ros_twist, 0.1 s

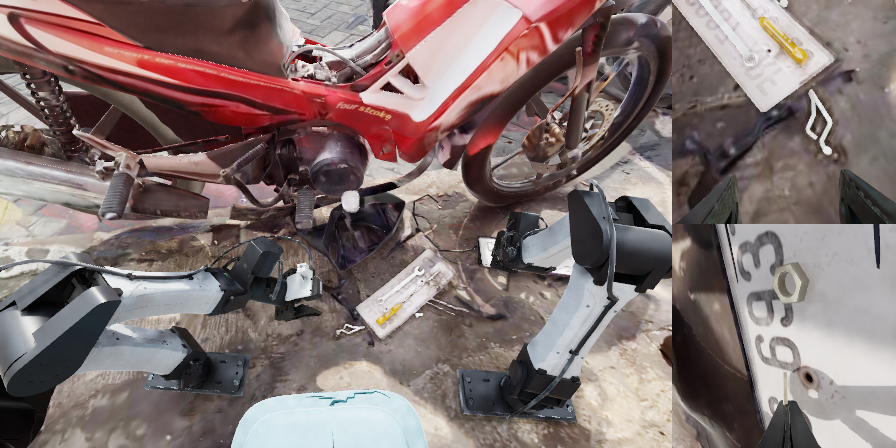R 375 -420 45, 53 -27 -80, -78 21 -59, 1. L 160 86 142, 7 -75 -66, -100 -10 1, 49. Camera -80 -6 834, 55 7 -83, 7 -100 -4

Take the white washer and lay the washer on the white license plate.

right_twist: {linear: {x: -0.002, y: 0.000, z: -0.003}, angular: {x: 0.00, y: 0.00, z: 0.00}}
right_gripper: {position: 0.000}
left_twist: {linear: {x: 0.000, y: 0.000, z: 0.000}, angular: {x: 0.01, y: -0.02, z: -0.02}}
left_gripper: {position: 0.050}
